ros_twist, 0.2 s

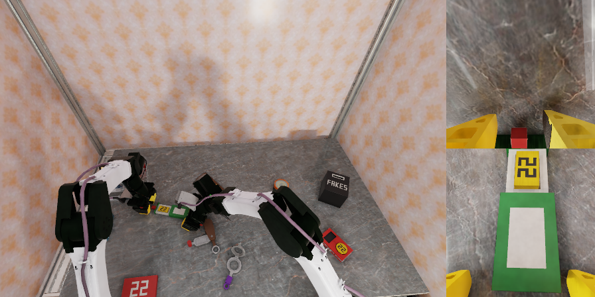R 366 128 14, 13 68 -73, 98 -22 -2, 72. L 411 281 16, -6 -14 -99, 97 -24 -2, 34. Camera -49 8 800, 69 -3 -72, -6 -100 -1

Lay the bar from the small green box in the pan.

right_twist: {linear: {x: -0.026, y: -0.057, z: 0.058}, angular: {x: 0.01, y: -0.01, z: 0.00}}
right_gripper: {position: 0.073}
left_twist: {linear: {x: -0.002, y: 0.006, z: 0.085}, angular: {x: 0.06, y: 0.00, z: 0.01}}
left_gripper: {position: 0.034}
